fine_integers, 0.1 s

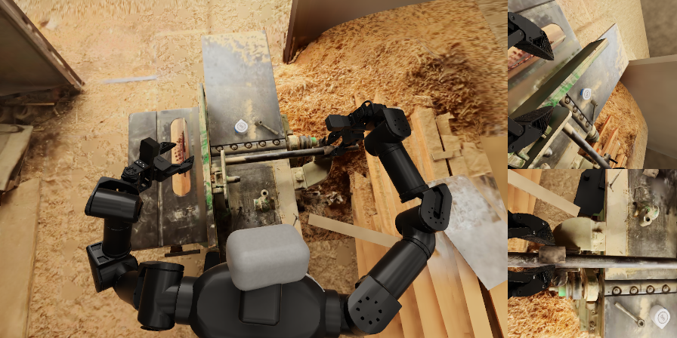R 549 -245 128, -7 28 -96, 97 24 0, 34. L 463 292 201, 71 -41 -57, -50 -86 0, 77. Camera 64 24 1174, 34 2 -94, 8 -100 1
54934,-24451,12834,-17900,-22791,-2636,3391,46336,29183,20065,24981,-6720,13038,7734

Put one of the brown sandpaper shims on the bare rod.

56166,-25391,11655,-18232,-22553,-2691,0,46337,29170,20075,24994,-6703,13031,7772
